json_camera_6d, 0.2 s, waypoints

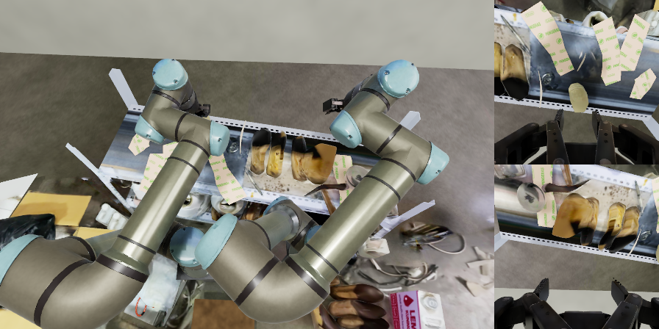R 302 -171 846, -2 1 100, -100 0 -2, 88. L -188 -168 927, -2 14 99, -100 -2 -2, 44. Camera 1605, 2 -48 -88
{"right": {"position": [0.302, -0.171, 0.846], "rotation": [0.001, 1.000, -0.011, -1.000, 0.001, -0.023], "gripper": 0.088}, "left": {"position": [-0.188, -0.168, 0.927], "rotation": [-0.022, 0.990, -0.139, -1.000, -0.024, -0.018], "gripper": 0.044}}

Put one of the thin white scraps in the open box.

{"right": {"position": [0.302, -0.171, 0.846], "rotation": [0.001, 1.000, -0.011, -1.000, 0.001, -0.023], "gripper": 0.088}, "left": {"position": [-0.149, -0.172, 0.990], "rotation": [-0.037, 0.974, -0.225, -0.999, -0.040, -0.009], "gripper": 0.044}}
